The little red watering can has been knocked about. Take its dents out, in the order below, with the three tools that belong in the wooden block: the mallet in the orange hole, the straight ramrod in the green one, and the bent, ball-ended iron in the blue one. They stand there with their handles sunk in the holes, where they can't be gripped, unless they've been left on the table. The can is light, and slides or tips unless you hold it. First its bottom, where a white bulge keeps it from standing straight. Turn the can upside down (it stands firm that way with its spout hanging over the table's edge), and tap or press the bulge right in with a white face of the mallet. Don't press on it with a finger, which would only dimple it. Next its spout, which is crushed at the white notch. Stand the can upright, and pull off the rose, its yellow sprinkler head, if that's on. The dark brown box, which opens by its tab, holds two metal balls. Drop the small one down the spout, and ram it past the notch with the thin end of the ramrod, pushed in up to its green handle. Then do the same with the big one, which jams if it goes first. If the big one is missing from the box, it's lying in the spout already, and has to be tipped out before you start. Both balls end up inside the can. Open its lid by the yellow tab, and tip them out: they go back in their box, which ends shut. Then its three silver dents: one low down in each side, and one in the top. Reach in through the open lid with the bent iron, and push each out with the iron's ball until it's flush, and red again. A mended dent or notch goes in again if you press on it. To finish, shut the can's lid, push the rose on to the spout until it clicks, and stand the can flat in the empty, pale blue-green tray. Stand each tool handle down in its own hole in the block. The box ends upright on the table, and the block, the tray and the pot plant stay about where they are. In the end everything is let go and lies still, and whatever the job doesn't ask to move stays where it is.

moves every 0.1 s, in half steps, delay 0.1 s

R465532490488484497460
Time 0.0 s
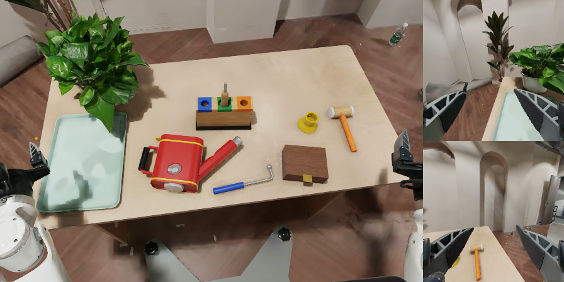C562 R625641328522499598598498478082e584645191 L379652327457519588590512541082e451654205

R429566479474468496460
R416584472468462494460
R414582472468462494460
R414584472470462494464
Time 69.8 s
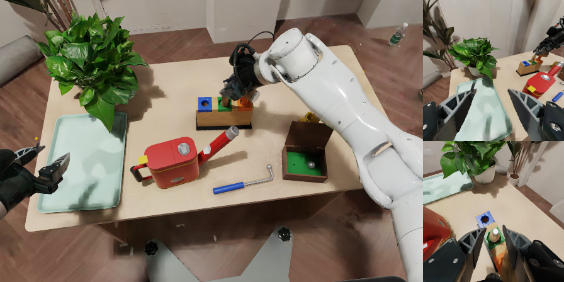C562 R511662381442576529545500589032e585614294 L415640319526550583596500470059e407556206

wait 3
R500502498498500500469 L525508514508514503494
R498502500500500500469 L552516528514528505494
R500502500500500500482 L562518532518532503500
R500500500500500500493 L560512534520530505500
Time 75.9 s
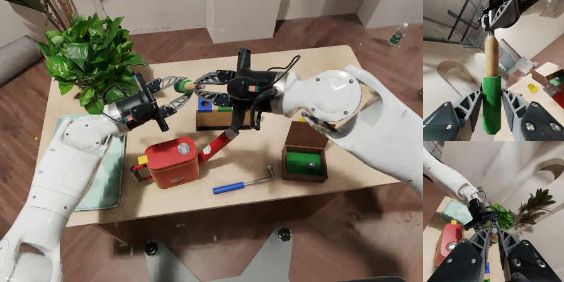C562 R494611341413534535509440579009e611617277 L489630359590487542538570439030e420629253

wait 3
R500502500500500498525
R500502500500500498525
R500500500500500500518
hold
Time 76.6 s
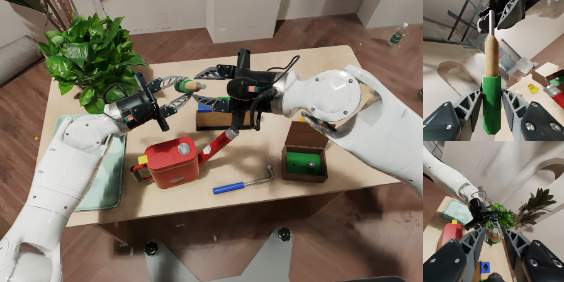C562 R494611341413535535508440580031e612617277 L489629358590487541538570439030e420629253

hold
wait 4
R545500483506500496500
R589500464512500495500
R574560475527502486500
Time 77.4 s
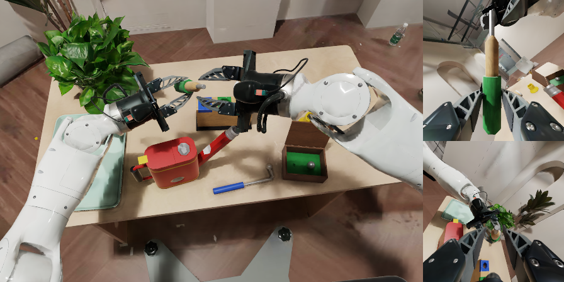C562 R502610337413533536507436577032e616616272 L489629358590487541538570439030e420629253

R535620490540504477500
R515650481540500471500 L526494498517502517490
R516644475544500469500 L554488496534504534490
R520630471544500467500e513522455 L569474495542508537490
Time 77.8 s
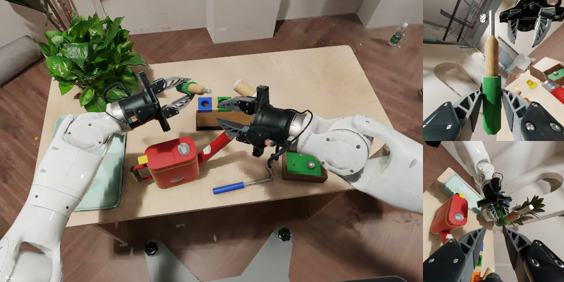C562 R507630336419534549496415553032e624616262 L492630359591493540530578445030e421629254

R522620463542498467500e509522458 L567476494542508537490e521506521
R525602462540500465500 L563478494542508537490e522506524
R527594460539502462500 L560476496542510535490
R522574465541500461500 L558480496542514535490
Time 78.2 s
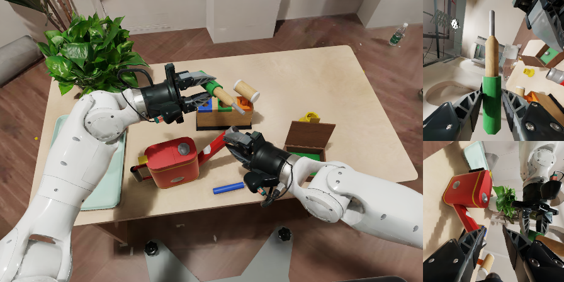C562 R512652331429534561473406521032e626619255 L505628358593509535502596471030e424629258

R520568469539500458500 L559482494542516535490
R509556485537500458500 L557488492540518535490
R500552500537500458500 L555488492540520533490
R482546531537500456500 L553492493540522533490
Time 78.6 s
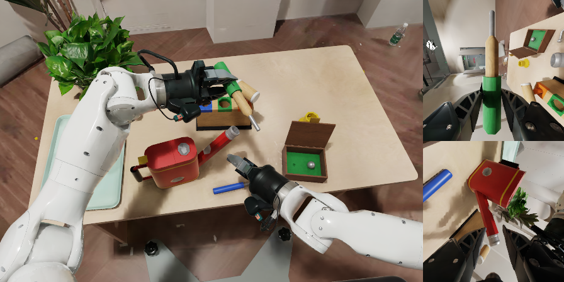C562 R515664327440534572445417493032e625622254 L516626357592525530474596502030e428627265

R466544552535502454500 L551494491540524533490e511464539
R472520536520500475500e458538523 L547496493540526531490e509456541
R485504511504500496500e486516503 L543504493538528533490
L543506493536528530490
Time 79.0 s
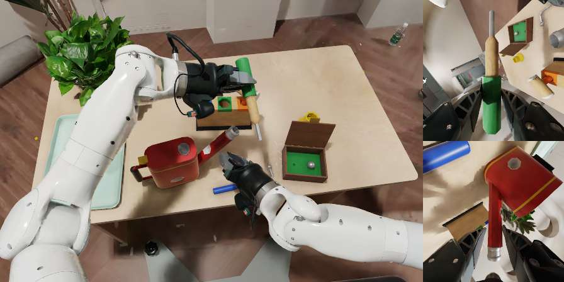C562 R511670334448533579427435479032e617629259 L526625355589539523455582536030e432620273

L541506491538530531490
R502504500 L535512492536532530490
R502504500 L537512490534534530490e518428537
L533514492534536528490
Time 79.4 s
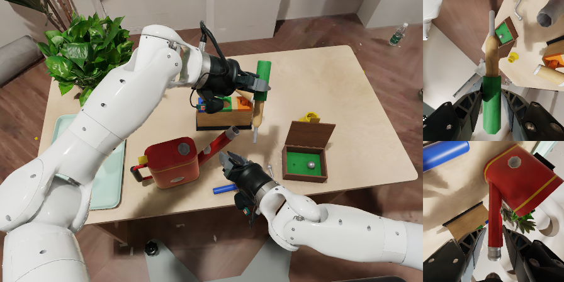C562 R511670334448533579427435479032e617630259 L534627354584552515452558566030e434609281

L530516494534538528490
L526520494532538526490
L526518494532540526490e536420526
L522520493530540524490e543424523
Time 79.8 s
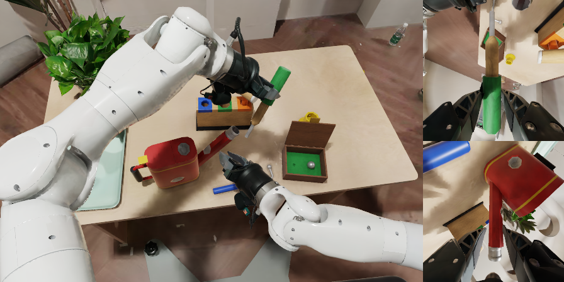C562 R511670334448533579427435479032e617630259 L542630351575566506470527591030e442594288

L518524495530540526490
L508516499517522515490
L504504500504506504490
L498500502
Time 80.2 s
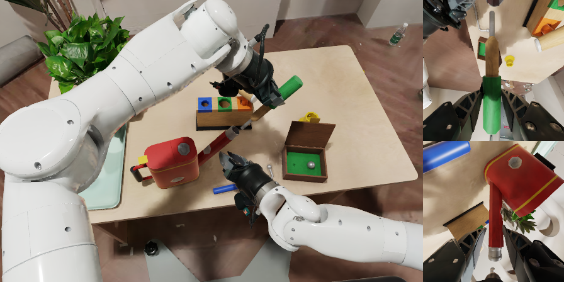C562 R511670334448533579427435479032e617630259 L544633350568573502484512598030e448585291

hold
hold
hold
hold
R491500515500498498526 L492498503
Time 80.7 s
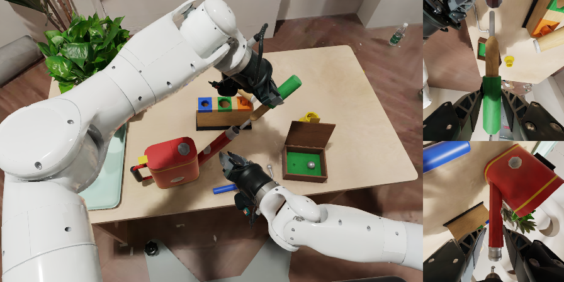C562 R511670334448533579427435479032e617630259 L544633351568573502484512598030e447585290

R484500531502498498526 L482498505500500496490
R488494525502500500515 L484498507
R489498521 L484510503
R486502523 L488516495
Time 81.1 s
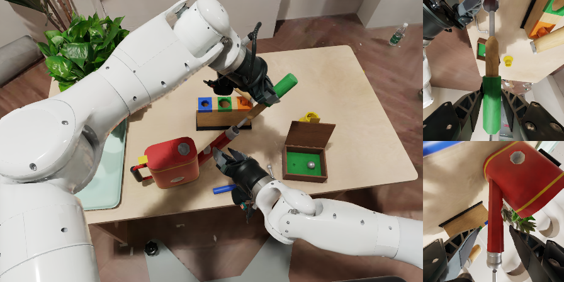C562 R509671338448533579426436478057e614631261 L542632351569572502485511598030e446585290

R486500525 L486518497
R491498515 L490512499
R493498514 L492510499
R493500514 L490510499
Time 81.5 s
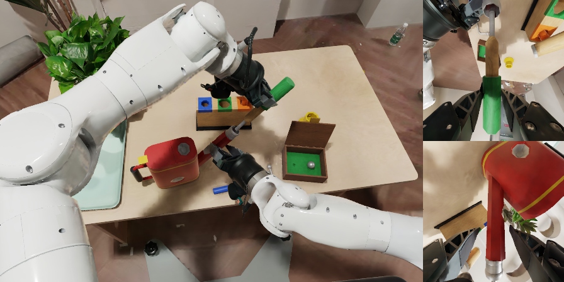C562 R507672341448533579426436479057e612632263 L540634351569572502485512598030e444586289

R491500513 L490512499
R491502513 L490512499
R491502513 L490512499
R493500514 L490512499
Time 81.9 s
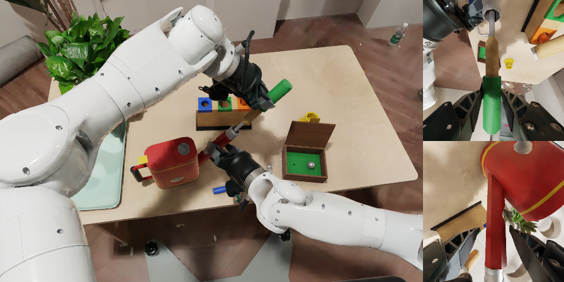C562 R506673343448533579426436479057e610633264 L539636350569572502485512598030e443587289

R495498508 L494508500
R498496504 L496504500
R500496502 L496504502
R500496502 L496504502
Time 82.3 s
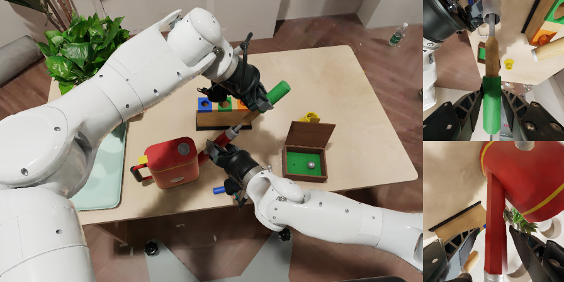C562 R505673344448533579426436479057e609633265 L539636350569572502485512598030e443587289

R500496502
R500496502
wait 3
R500500500502500500460 L496506500
R500500500502500500460 L490512497
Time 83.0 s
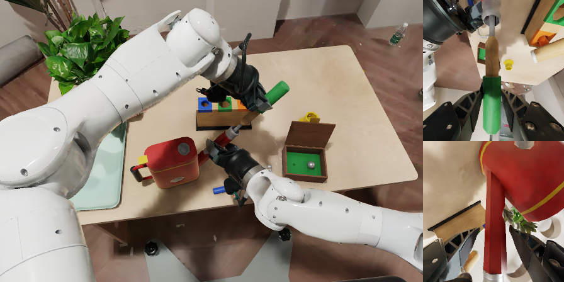C562 R505673345448533579427436478051e609633265 L538637350569572502485512598030e442587289

R502502500500500500460 L488514495
R502502500500500500468 L490514495
R500502500500500500468 L490514495
R500502500500500500468 L488514495
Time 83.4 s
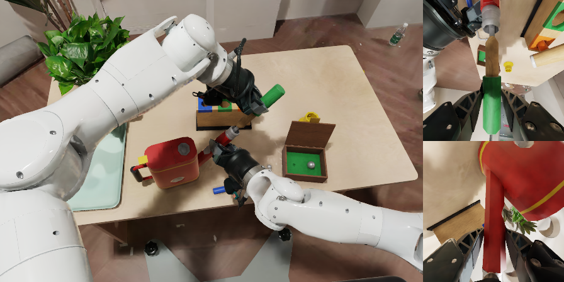C562 R505672345448532579427436478033e609633265 L536640350569572502484512598030e441589288

L488514495
L490514495
L490514495
L490514495
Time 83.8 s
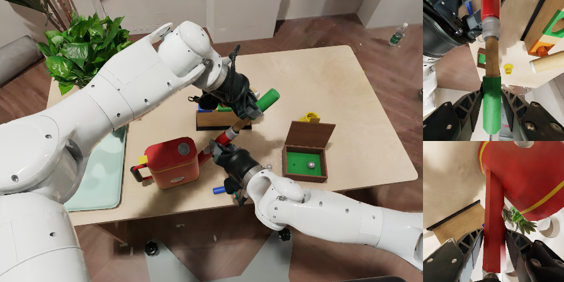C562 R505672345448532579427436478033e609633265 L533643349569572502484512598030e439590287

L488514495
L488516495
L488516497
L488514495
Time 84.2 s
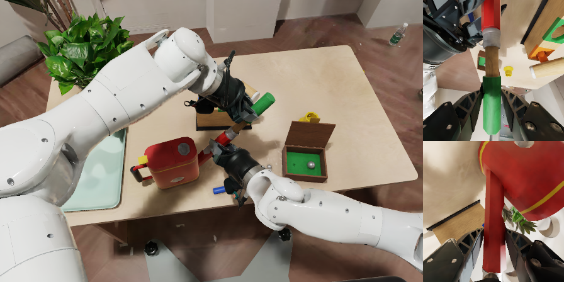C562 R505672345448532579427436478033e609633265 L531645348569572502484512598030e437591286

L488514495
L488514495
L490514495
L490514495
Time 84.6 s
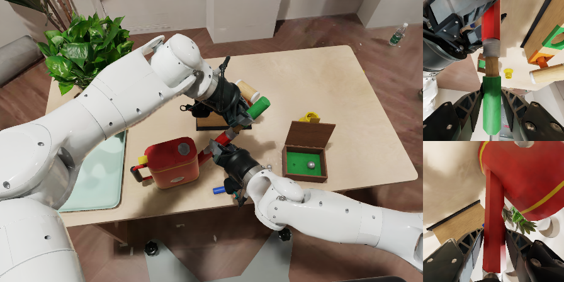C562 R505672345448532579427436478033e609633265 L529648347569572502485512598030e435592285

L486518495
L482524495
L480526497
L484522495
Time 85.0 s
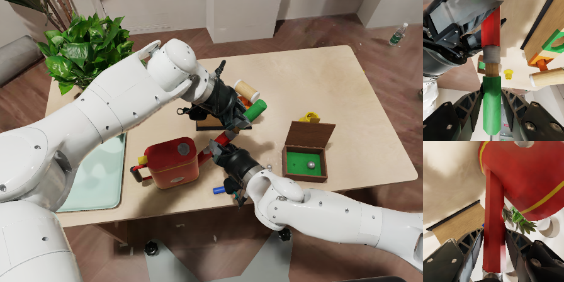C562 R505672345448532579427436478033e609633265 L527650347570571502485511598030e434593284

L486520495
L484522495
L488518495
L490512497
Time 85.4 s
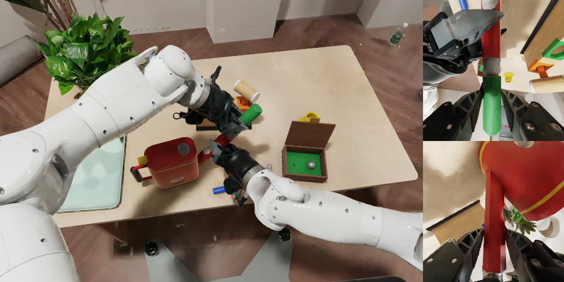C562 R505672345448532579427436478033e609633265 L525654346569572502485512598030e432594283

L490512497
L490512497
L490512497
L490512497
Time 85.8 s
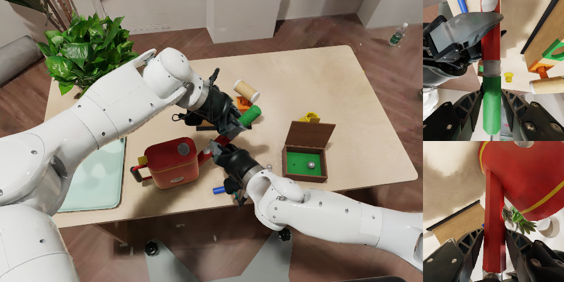C562 R505672345448532579427436478033e609633265 L524654346570571502485511598030e432595283

L490512499
L490512499
L490512499
L490512499
L490512499
L490512499
L502498502
L514482505
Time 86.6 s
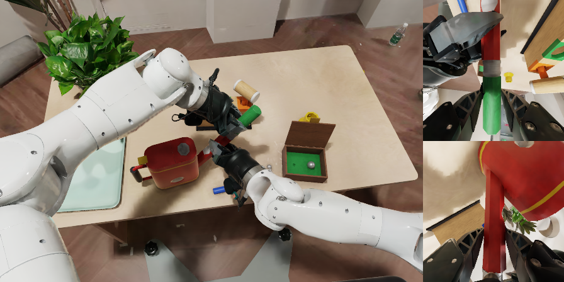C562 R505672345448532579427436478033e609633265 L524654346570571502485511598030e432594283

L524470508
L531458510
L533458510
L533458510
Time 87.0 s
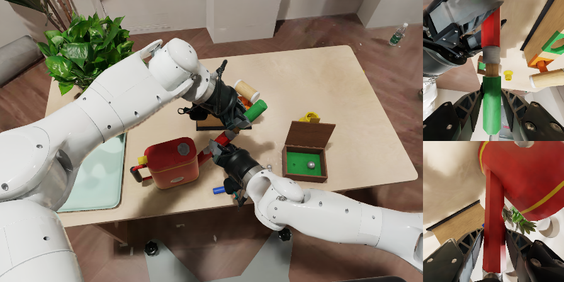C562 R505672345448532579427436478033e609633265 L528649347569572502484512598030e435592285

L539450511
L543442513
L547438513
L547440513
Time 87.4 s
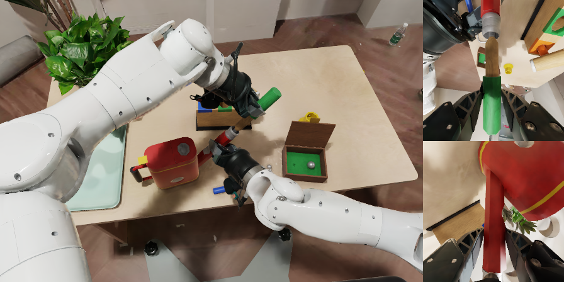C562 R505672345448532579427436478033e609633265 L536640350569572502484512598030e441589288

L547440511
L547440513
L530462508
L512484503
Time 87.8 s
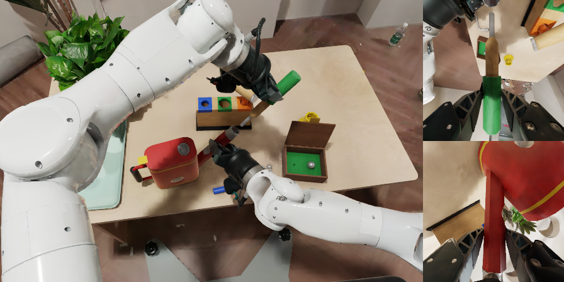C562 R505672345448532579427436478033e609633265 L544630352569572502484512598030e448584291

hold
hold
L502498496
L502498496
hold
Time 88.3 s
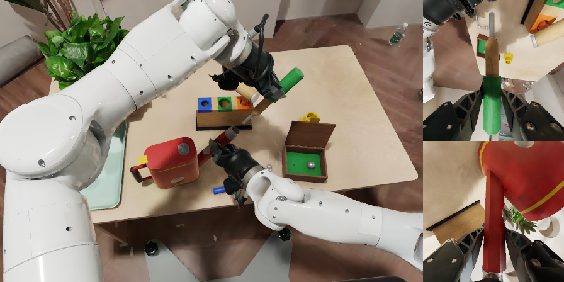C562 R505672345448532579427436478033e609633265 L545629352569572502484512598030e449583291

hold
hold
R502500500500500500526 L460482491
R502500500500500500526 L419466483
R500500500500500500522 L397458483
